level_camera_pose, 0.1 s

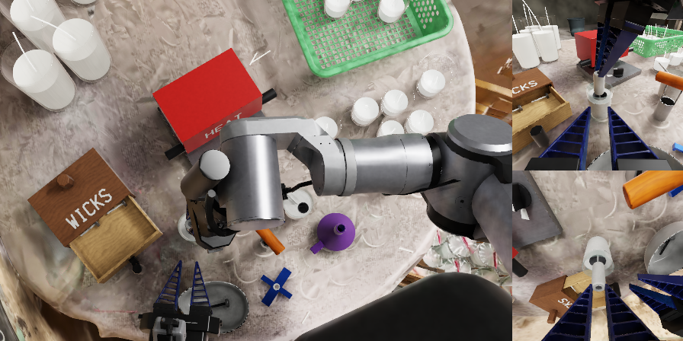R -100 938 106, -27 96 -7, 26 0 -97, 18. L -108 963 38, 7 19 98, 100 -1 -7, 24. Camera 1044, 0 98 20, 100 0 0
R475734276473596493526500403018 L473741260507519598600499493024

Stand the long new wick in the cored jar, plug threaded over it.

R475736277473596493525500403000 L473741260507519598600499493025
